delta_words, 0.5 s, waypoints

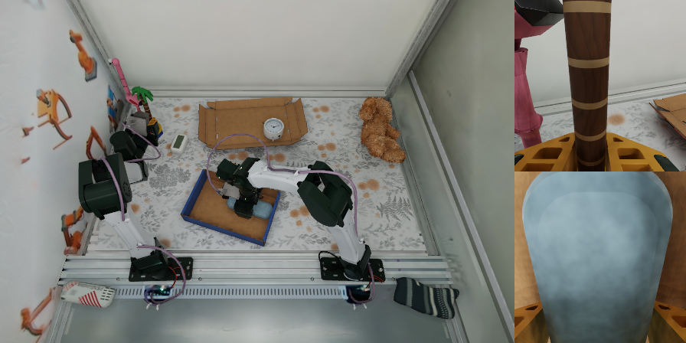R -27 924 396, -1 100 2, 31 -2 95, 60. L -383 787 669, 16 3 99, 98 9 -17, 16. Camera 946, 0 87 50, 100 0 0

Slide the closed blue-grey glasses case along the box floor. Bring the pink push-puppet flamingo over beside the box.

R right 3 up 29 near 4 tipnear 1 tipright 1 open 11 L right 30 down 9 near 10 tipnear 6 cw 6 tipleft 6 close 16
